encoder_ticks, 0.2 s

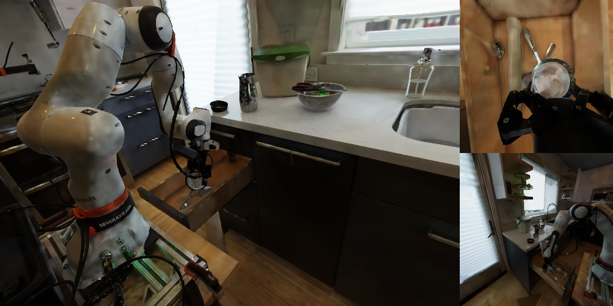R joints 17 43 3 -126 10 152 14, 405 170 -264, -30 2 -95, 8 100 0, 85. Camera -100 -567 370, 62 61 -50, 64 -76 -13
2243,2533,2083,618,2166,3778,2207,85

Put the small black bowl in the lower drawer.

2244,2530,2082,617,2166,3774,2209,86
